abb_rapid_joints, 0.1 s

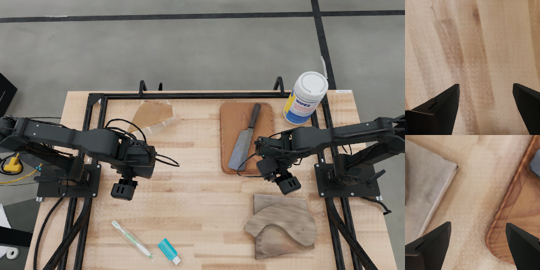R joints -4 77 45 -47 -7 -27, 2 -217 91, -9 18 -98, 92 38 -2, 49. L joints -4 75 56 -64 1 6, -22 228 139, -3 -12 -99, -98 19 1, 47. Camera -298 1 1024, 43 2 -90, 0 -100 -2
T_ROB_R: MoveAbsJ [-3.6,76.9,45.1,-47.4,-6.8,-26.7], vmax, fine, tool0;
T_ROB_R: g_MoveTo 48.6;
T_ROB_L: MoveAbsJ [-4.5,75.2,56.2,-63.5,1.5,6.3], vmax, fine, tool0;
T_ROB_L: g_MoveTo 46.8;

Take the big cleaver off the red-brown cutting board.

T_ROB_R: MoveAbsJ [-11.0,81.2,49.1,-50.2,-7.8,-40.6], vmax, fine, tool0;
T_ROB_R: g_MoveTo 48.4;
T_ROB_L: g_MoveTo 47.7;
